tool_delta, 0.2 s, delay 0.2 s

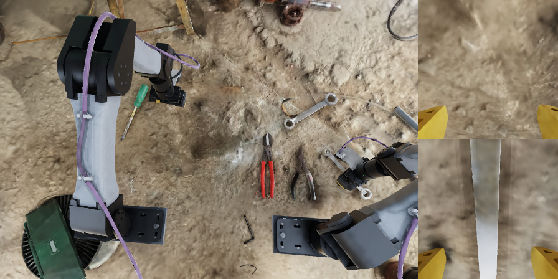R 488 858 105, 0 100 0, 80 1 60, 66. L -177 752 365, -3 100 4, 98 4 -19, 68. Camera 876, -4 96 28, 100 4 0

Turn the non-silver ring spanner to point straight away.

R500500500500500500499 L522380516500495515499
